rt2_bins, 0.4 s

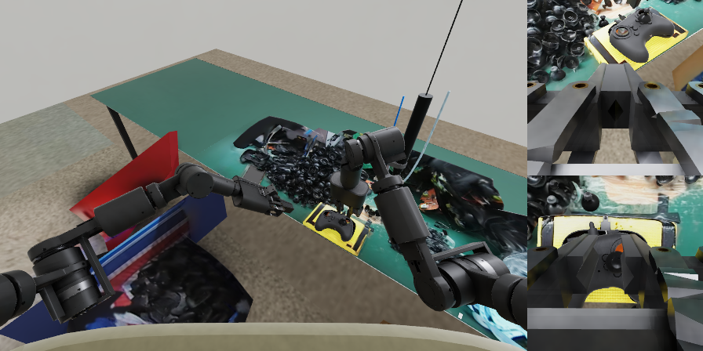R 617 -259 74, 28 -22 -94, -59 -80 1, 20. L 611 -71 98, 21 -75 -63, -96 -27 0, 0. Base. Camera 117 1 723, 71 0 -70, 0 -100 0

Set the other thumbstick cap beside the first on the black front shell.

0 166 128 117 127 126 129 182 128 128 128 128 128 128 255 128 128 128
